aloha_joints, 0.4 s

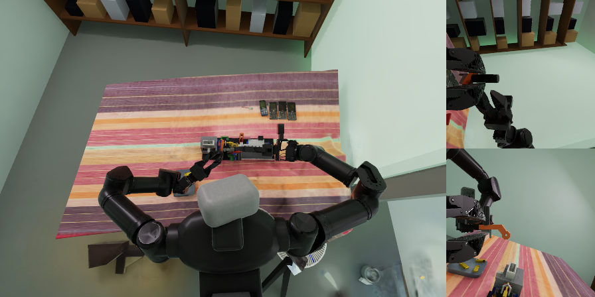R joints 117 -108 -92 -109 -123 27 37, 368 -71 297, 14 99 -8, 28 -12 -95, 21. L joints 111 129 50 -106 18 -53 50, 350 13 301, 57 -78 27, -77 -62 -15, 15. Camera 66 0 1286, 30 0 -96, -5 -100 -2
[1.946, 2.253, 0.870, -1.845, 0.317, -0.929, 0.871, 0.16, 2.050, -1.886, -1.598, -1.898, -2.150, 0.474, 0.639, 0.23]

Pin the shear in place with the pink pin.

[1.933, 2.254, 0.858, -1.861, 0.361, -0.922, 0.849, 0.00, 2.046, -1.872, -1.598, -1.892, -2.142, 0.487, 0.655, 0.23]
